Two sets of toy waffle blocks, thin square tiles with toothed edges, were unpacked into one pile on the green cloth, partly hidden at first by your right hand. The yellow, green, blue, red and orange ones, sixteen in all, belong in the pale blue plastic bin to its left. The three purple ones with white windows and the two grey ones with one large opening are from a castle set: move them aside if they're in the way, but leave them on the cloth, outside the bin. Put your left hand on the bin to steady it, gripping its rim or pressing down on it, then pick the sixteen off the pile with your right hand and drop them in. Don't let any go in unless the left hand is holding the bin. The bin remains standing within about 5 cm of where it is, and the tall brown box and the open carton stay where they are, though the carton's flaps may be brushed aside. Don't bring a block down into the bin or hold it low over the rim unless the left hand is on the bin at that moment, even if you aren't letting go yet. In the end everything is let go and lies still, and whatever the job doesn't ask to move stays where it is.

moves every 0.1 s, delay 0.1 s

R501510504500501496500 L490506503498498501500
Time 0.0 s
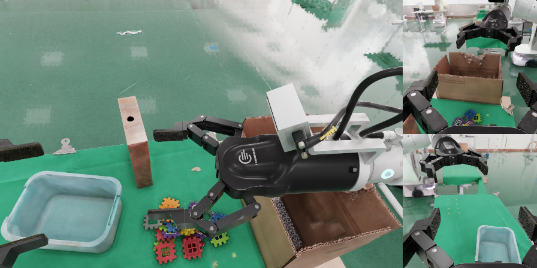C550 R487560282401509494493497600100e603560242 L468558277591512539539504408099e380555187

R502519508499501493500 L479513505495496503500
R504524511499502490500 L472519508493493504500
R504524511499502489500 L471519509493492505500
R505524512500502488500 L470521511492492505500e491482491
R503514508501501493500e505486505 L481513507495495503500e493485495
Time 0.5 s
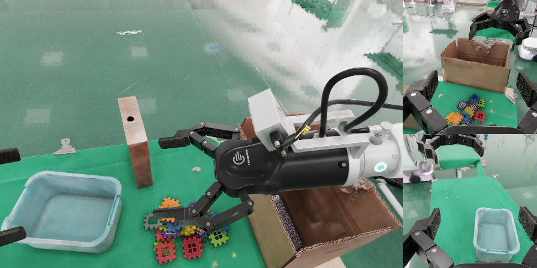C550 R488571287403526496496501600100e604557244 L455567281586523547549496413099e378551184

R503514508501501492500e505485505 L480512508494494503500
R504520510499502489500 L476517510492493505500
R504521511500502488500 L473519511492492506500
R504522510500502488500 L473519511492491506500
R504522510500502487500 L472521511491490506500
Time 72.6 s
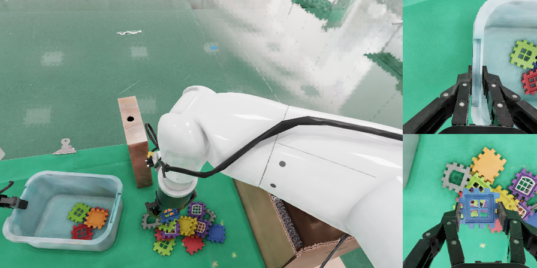C550 R491658310489599513592505538050e547546274 L397659311507595532600493498013e399547229

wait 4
R489494500501498502490
R479488500502496504490
R463478499505493508490
R454472498508490510490
R452470499509488511490
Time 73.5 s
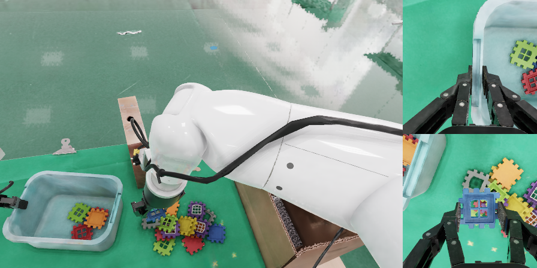C550 R477650309478596517587512547050e548545275 L397659311507595532600493498013e399547229

R455471499509488512490
R461478499507489510490
R467485499505490508490
R471489498504492507490
R468496498505492508490
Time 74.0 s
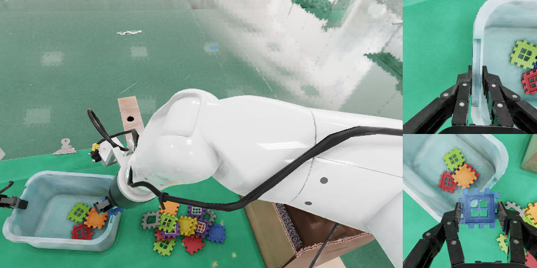C550 R456638307458588522574519564050e550546274 L397659311507595532600493498013e399547229

R466503498506491508490
R469507497505492508490
R471513499506493508490
R472521501508494509490
R482520499506495506490
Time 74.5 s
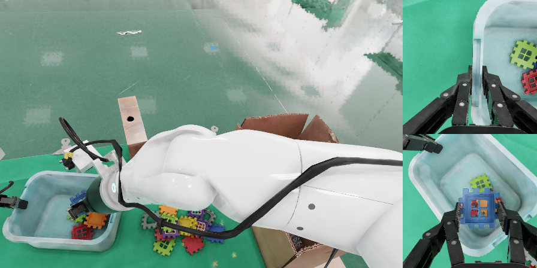C550 R439641307442577525561521576050e551554271 L397659311507595532600493498013e399547229

R486523499504495504490
R484522504504495505490
R485524499502496504490
R487519497501497504490
R490512498501497503490
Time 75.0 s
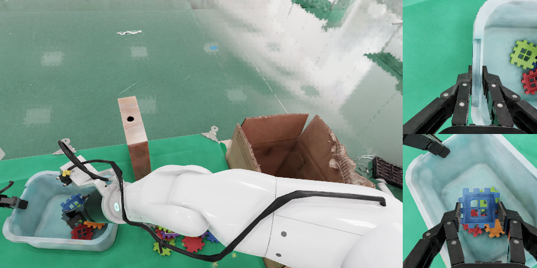C550 R432651308434571525553520582050e550563267 L397659311507595532600493498013e399547229

R493512498
R493511499
R494510497500499501490
R495508498
R497509499
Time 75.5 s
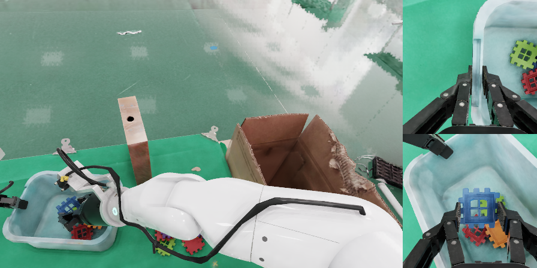C550 R429655309433570524552521583050e548566265 L397659311507595532600493498013e399547229

R496507498501499500490
R496507498
R497506498500499500516
R498505498500500500516
R500503498500500500512
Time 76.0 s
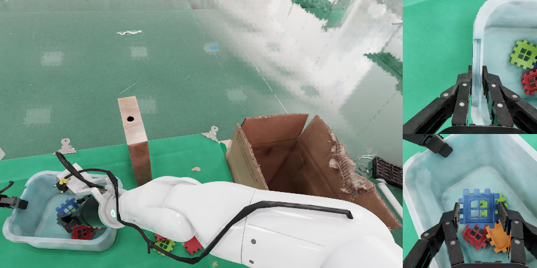C550 R427658309432569525551521583062e545567264 L397659311507595532600493498013e399547229

R500502498
hold
hold
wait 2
R509493497500498498500
R518484494500497496500
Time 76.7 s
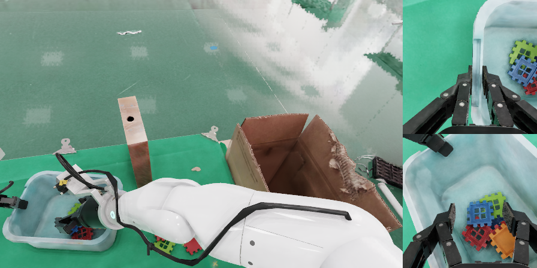C550 R428657307432570523550521584064e547565265 L397659311507595532600493498013e399547229

R534475495500496493500
R547472494500494490500
R547478498500494490500
R542486501500495491500
R539491499499495491500
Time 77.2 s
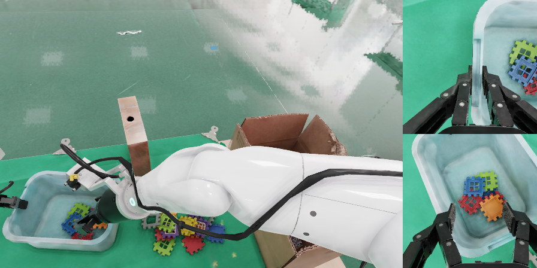C550 R446647303441579516544514589064e557553271 L397659311507595532600493498013e399547229

R526493499499497494500
R526497500499497494500
R533501498499495492500
R540501501499495491500
R528500502499497494500
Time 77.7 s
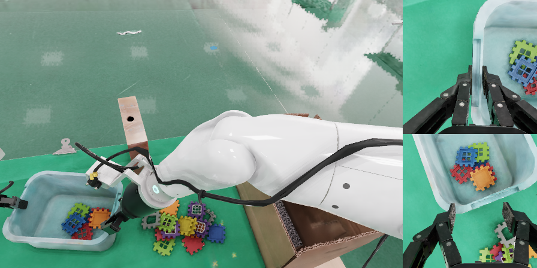C550 R460646302450586511537510592064e561545274 L397659311507595532600493498013e399547229

R527503502499497494500
R533507501499495492500
R539509502499495490500
R526505501499497493500
R525506501499497494500
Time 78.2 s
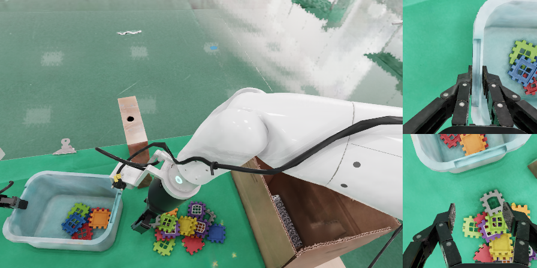C550 R476649303461592506530506595064e563541274 L397659311507595532600493498013e399547229

R530509500499495492500e497501500
R536512501498495490500
R523508500499496494500
R522508498499496494500
R530511499499495493500
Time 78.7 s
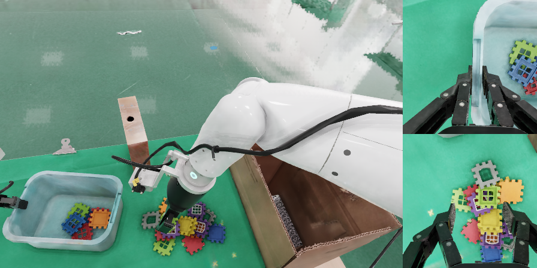C550 R491654303474596502522504598064e561541275 L397659311507595532600493498013e399547229

R536513501499495491500
R524509500499497494500
R523508499499497495500
R529511499499495493500
R536514498499496492500
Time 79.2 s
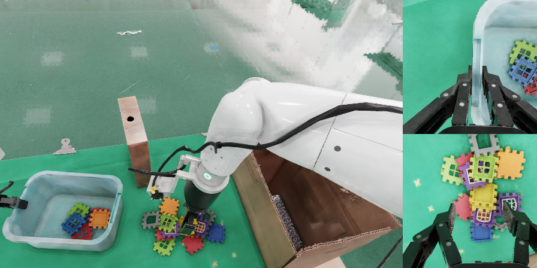C550 R506659304486599500514502599064e560541275 L397659311507595532600493498013e399547229

R525510498499497495500
R525509499499497495500
R528510499499498495500
R527510498499498495500
R522508498499498496500
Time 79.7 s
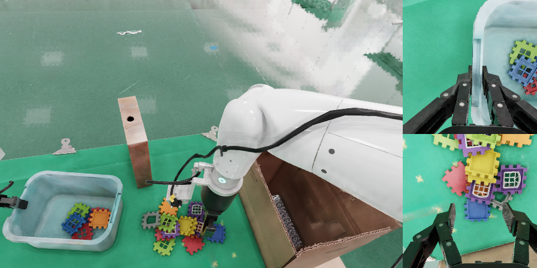C550 R518664304494600498509502600064e561542275 L397659311507595532600493498013e399547229

R518506499499498497500
R515506498
R513505498
R511504499
R509503500
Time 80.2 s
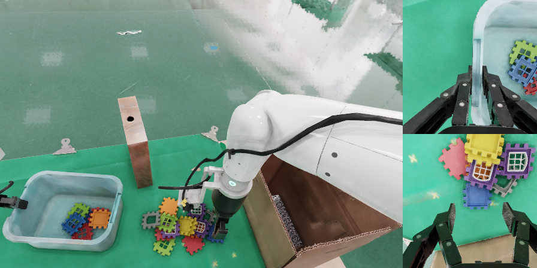C550 R525667303497600497507503600064e563543274 L397659311507595532600493498013e399547229

R508503499
R508503499
R508503499
R506502499
R503501499
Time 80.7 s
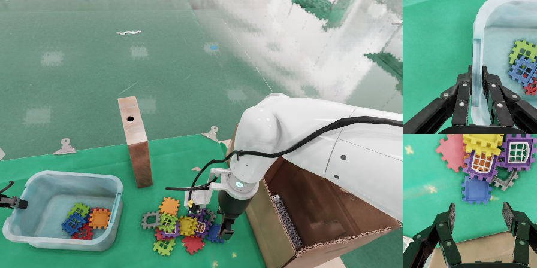C550 R528668303497600497507503600064e565544273 L397659311507595532600493498013e399547229

hold
hold
R501508499501500500500
R501515499
R502524498502500499500
R501529499503500499500
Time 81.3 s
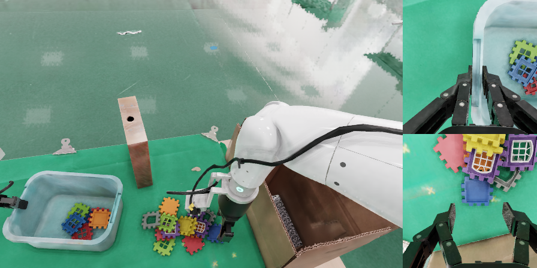C550 R529673304498600500507501600064e565546272 L397659311507595532600493498013e399547229

R498527497502499500500
R498523498
R499516500
R499512499
R499508500
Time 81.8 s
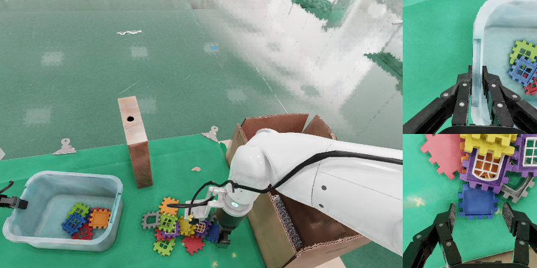C550 R529684303498600501507499600064e564552271 L397659311507595532600493498013e399547229

R499505499
R498502499501500500477
R498501500501500500477
R499501500500500500484
R502500503500500499491
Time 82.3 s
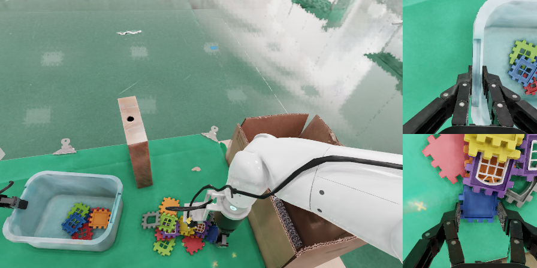C550 R528684302498600501507499600051e564553270 L397659311507595532600493498013e399547229

R503500502500500499491
R503500501501500499491
R502494501
R501489501
R499478502
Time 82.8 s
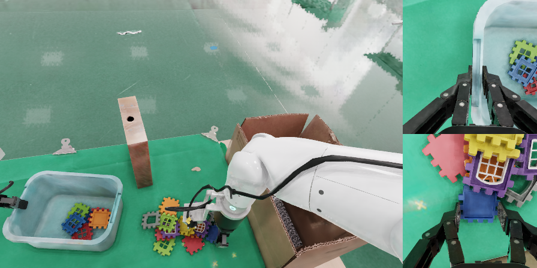C550 R528683302498600502506498600050e564551271 L397659311507595532600493498013e399547229

R498470501
R495463502
R492461502
R489467502
R490475502
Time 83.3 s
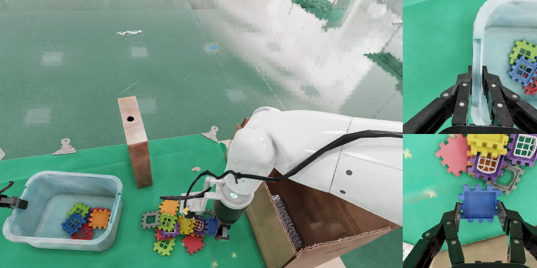C550 R525666303499600502507498600050e566544273 L397659311507595532600493498013e399547229

R494487500e499497501
R496495500e500502500
hold
hold
hold
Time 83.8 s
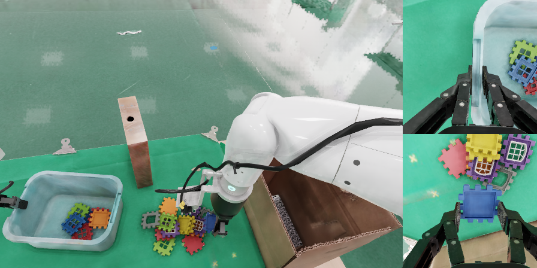C550 R524663303499600502507498600050e565541274 L397659311507595532600493498013e399547229

hold
R489494500500500502490
R479488501501500503490
R469483503501500505490
R466481503502500506490
R466481503502500506490
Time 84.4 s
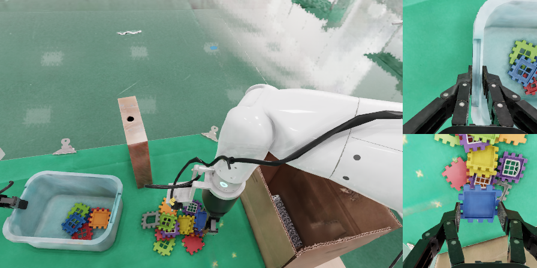C550 R514658303493600504508497600050e564540275 L397659311507595532600493498013e399547229

R479488502501499503490
R478488502501500504490
R471485502502501506490
R464481503502500507490
R476487502502500504490
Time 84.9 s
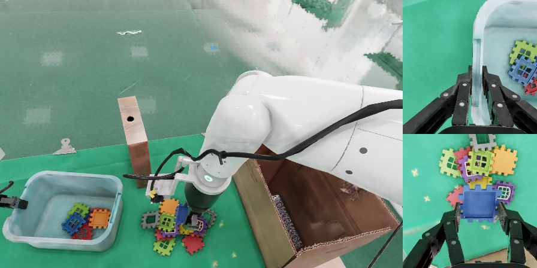C550 R501650304485599506507495600050e562537275 L397659311507595532600493498013e399547229

R475488502502501505490
R470487502502500506490
R464483504503500508490
R475488503502500505490
R476490503502500505490
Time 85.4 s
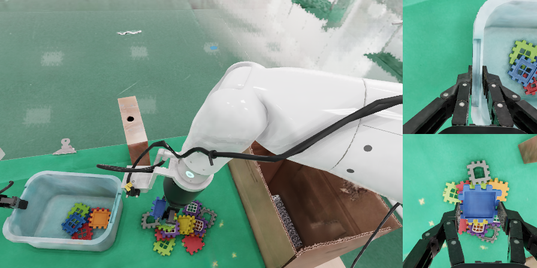C550 R487644305475596510509492599050e560536276 L397659311507595532600493498013e399547229

R469489503502500507490
R462487502503500508490
R476492501502500505490
R475493500502499505490
R469493502502501506490
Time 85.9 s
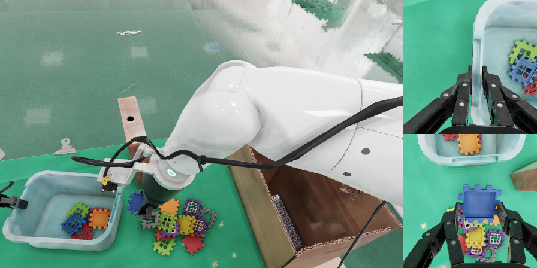C550 R474640306466593514511489599050e558537276 L397659311507595532600493498013e399547229

R461492501502500507490
R473495500502499505490e493509499
R474499501501500505490e493512498
R469502502501501506490
R462502502502501507490
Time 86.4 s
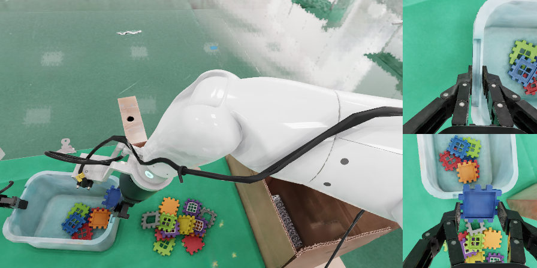C550 R458638307457589517512488598050e554541275 L397659311507595532600493498013e399547229

R475501500502500505490
R477509501501500504490
R473517504502500505490
R468521501502500507490
R481515499501500504490
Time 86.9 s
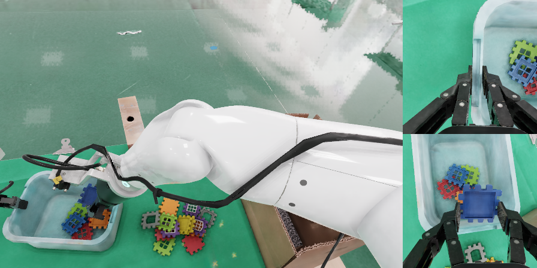C550 R444643309448583520514485598050e549549273 L397659311507595532600493498013e399547229

R489520500501500503490
R489523504501500504490
R492527500500500503490
R492521500500501503490
R493514499
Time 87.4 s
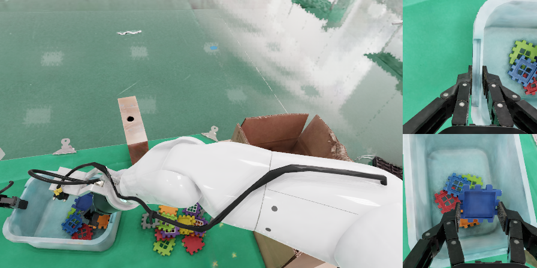C550 R439653310444580522516485598050e547557270 L397659311507595532600493498013e399547229

R497513500
R498511501
R499510499
R498508499
R498508500500500501490
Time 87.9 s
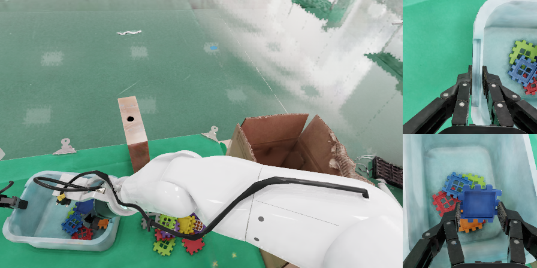C550 R438658310443579522516484598050e545561268 L397659311507595532600493498013e399547229

R498508499
R499507499
R499504499500500500515
R499503499500500500515
R499502500500500500512
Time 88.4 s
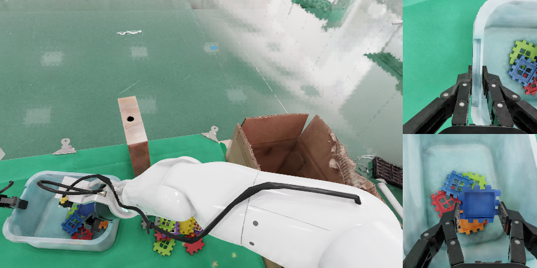C550 R438661310443579522516484597061e545563267 L397659311507595532600493498013e399547229

hold
hold
hold
hold
hold
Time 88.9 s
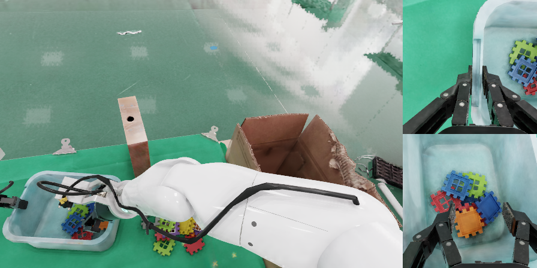C550 R438661311443579522516484597064e545562267 L397659311507595532600493498013e399547229

hold
R507491497499500499500
R513482494498500497500
R527470496498500494500
R536463495497501492500
R545464496496501490500
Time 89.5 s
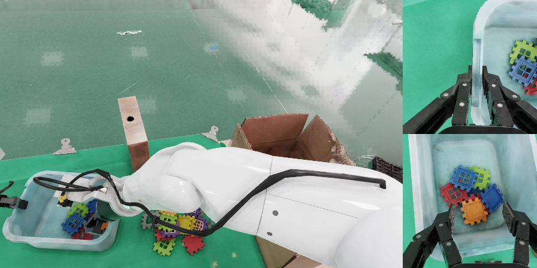C550 R446651306449584518515488598064e549555271 L397659311507595532600493498013e399547229

R549468496496501489500
R546482499496501490500
R540495502496501491500
R538502502496502492500
R536508503496502492500
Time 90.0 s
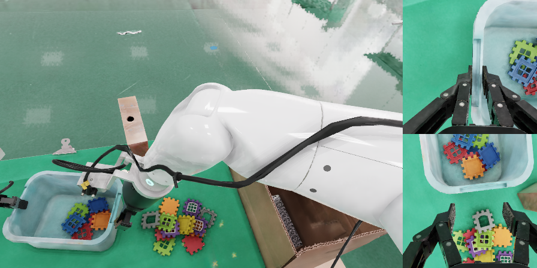C550 R467644304464592512514493599064e554543275 L397659311507595532600493498013e399547229

R535515505496501492500
R534518505496501492500
R520511501498501495500
R520513500498501495500
R526518501497500494500
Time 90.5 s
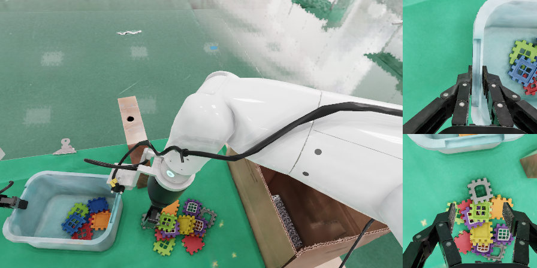C550 R481651306474596507515496599064e553542275 L397659311507595532600493498013e399547229

R533522502496501493500
R520513500497501496500
R518511499497501496500
R520511499498501496500
R523512499498501496500
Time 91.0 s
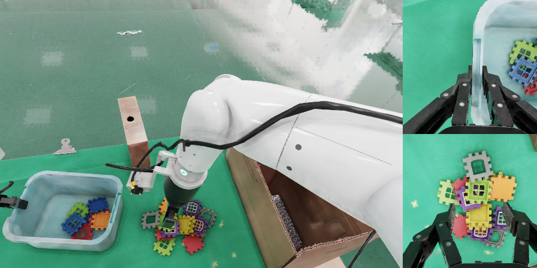C550 R493659307483599503516500599064e551543275 L397659311507595532600493498013e399547229

R520510500498501497500
R517508500498501497500
R510504498
R507503498
R508503498
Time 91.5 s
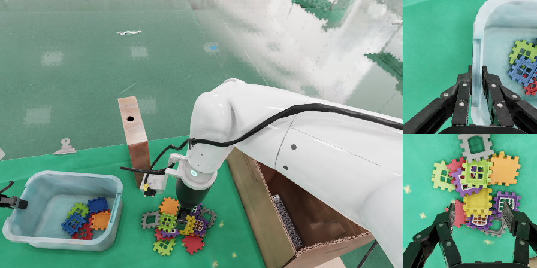C550 R499662307487599501516501599064e552544275 L397659311507595532600493498013e399547229

R510503499
R509503500
R509503500
R509503500
R508502501
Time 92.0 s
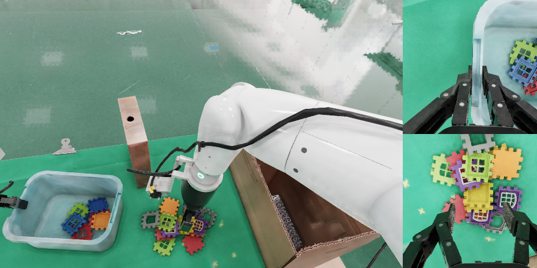C550 R503663307487599501516502599064e554545274 L397659311507595532600493498013e399547229

R505501501
R502500500
hold
hold
R502501500
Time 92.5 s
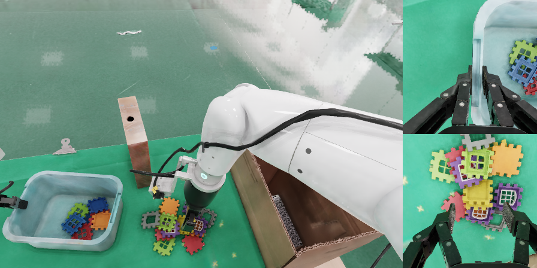C550 R504664307487599501516502599064e555545274 L397659311507595532600493498013e399547229

hold
hold
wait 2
R498500502501505500512
R496500503501509501512
R495501504502512503508
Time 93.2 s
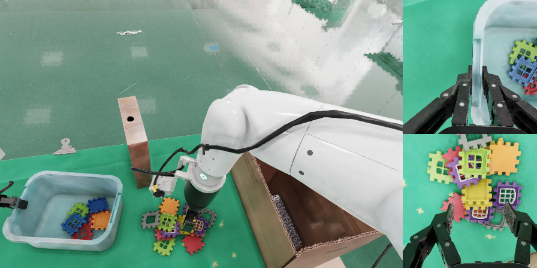C550 R503664308486599502523501597074e557546274 L397659311507595532600493498013e399547229

R495501505503517504500
R495502505503518504500
R495502505503517503500
R495503505503517503500
R495503504503517504500
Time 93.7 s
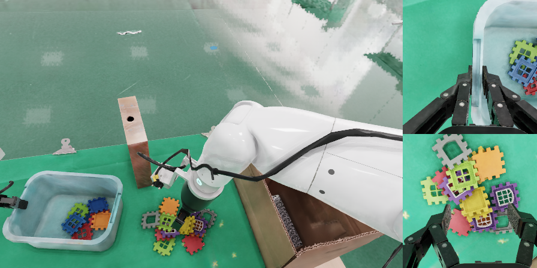C550 R500664311482598512551499586076e561548273 L397659311507595532600493498013e399547229

R496503504503518504500
R497503504503518503500
R495503504503517503500
R495503503503517503500
R494503502502517503500
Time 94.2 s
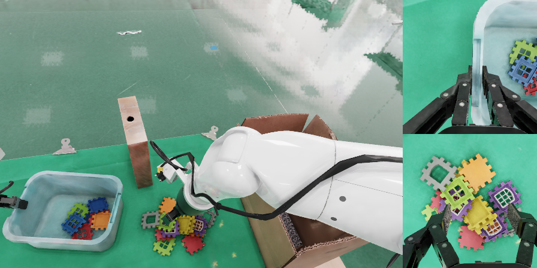C550 R498665315482595524581500559076e563552271 L397659311507595532600493498013e399547229

R493502502502517504500
R493502503503518504500
R494503503503518503500
R492503502503517503500
R492502503503517503500
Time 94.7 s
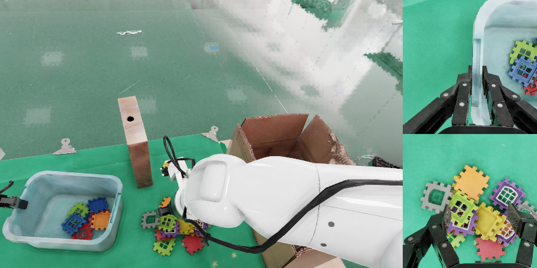C550 R496666318486593535596504527076e559559268 L397659311507595532600493498013e399547229

R492502502502516503500
R492502502502515503500e482522488
R494502502502510502500e486522488
R495503499501507501500
R495502502500507501500
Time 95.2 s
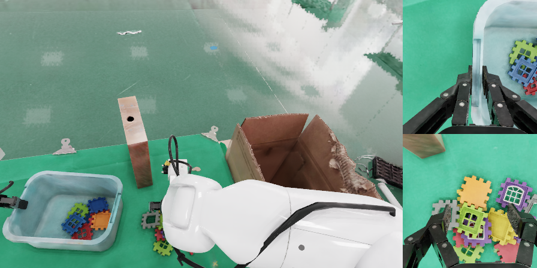C550 R494667320490591541600508506076e553566265 L397659311507595532600493498013e399547229

R494500503500505501500
R497500501e493509494
Re497509494
R501502498
R500501498
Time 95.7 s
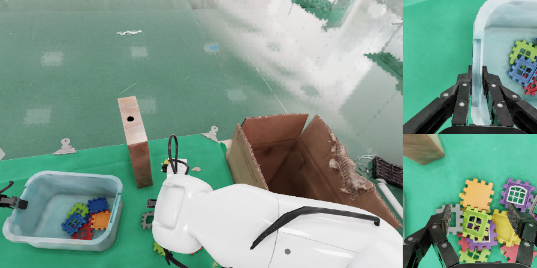C550 R493667321492591541600509500076e549569263 L397659311507595532600493498013e399547229

hold
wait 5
R499506503
R499512505
R498520508
R497525510e490513489
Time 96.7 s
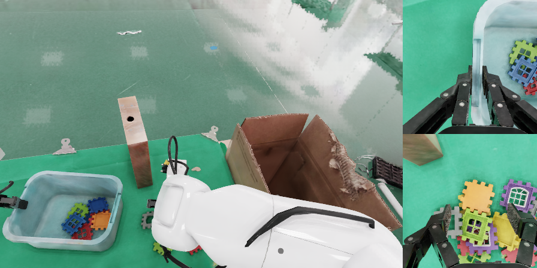C550 R493672323492591541600509500076e548570262 L397659311507595532600493498013e399547229

R497523508e489513489
R495520505
R496514505
R497510505
R498507503
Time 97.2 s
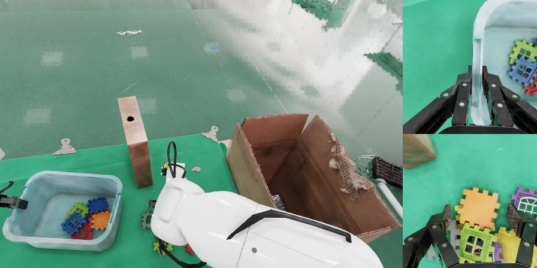C550 R492681326492591541600509500076e544574259 L397659311507595532600493498013e399547229

R498504501
R498502501501499500466
R499501501501499500466
R499500500500500500476
R499500500500500500485
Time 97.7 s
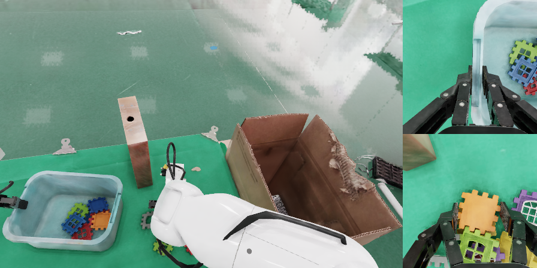C550 R492682327492590542600508501057e543574258 L397659311507595532600493498013e399547229

R499500500500500500485
R500500500500500500485
R500495498
R500490495
R500479494
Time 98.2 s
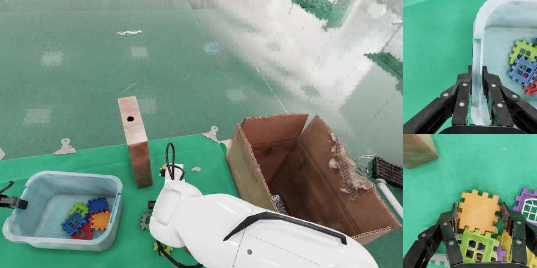C550 R491680325492591542600509501057e544573259 L397659311507595532600493498013e399547229

R501471493
R497464494
R495462494
R493468497
R492476499
